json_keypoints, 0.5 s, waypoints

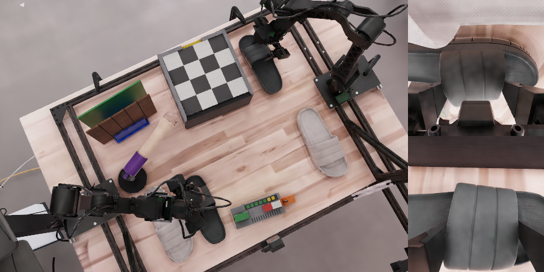R 233 -266 53, -11 55 -83, 99 2 -12, 69. L -138 168 49, -11 -54 -83, 99 -2 -11, 68. Camera -164 170 1386, 16 -9 -98, -45 -89 1
{"right": {"points": [246.4, -331.8, 152.9, 189.0, -267.2, 58.4, 277.5, -265.5, 47.9]}, "left": {"points": [-125.5, 233.2, 148.8, -94.5, 167.3, 43.7, -182.0, 169.0, 53.8]}}

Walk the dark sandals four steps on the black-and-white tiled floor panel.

{"right": {"points": [246.0, -331.4, 161.2, 193.0, -267.0, 65.9, 273.5, -265.7, 56.4]}, "left": {"points": [-126.8, 233.1, 161.0, -98.3, 167.5, 56.6, -178.3, 168.9, 64.9]}}
